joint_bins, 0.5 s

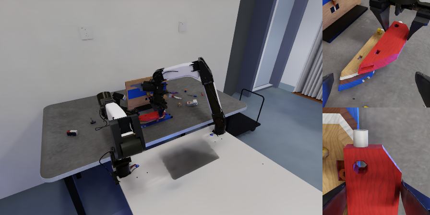R joints 50 110 93 -70 1 139, 250 -21 89, 1 0 -100, -100 -1 -1, 54. L joints -3 42 33 -34 47 37, 208 164 172, 44 -76 -48, -86 -50 0, 88. Camera -577 430 666, 75 -43 -49, -50 -87 0

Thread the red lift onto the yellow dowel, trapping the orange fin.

119 141 146 124 129 117 37 128 128 128 128 128 128 254
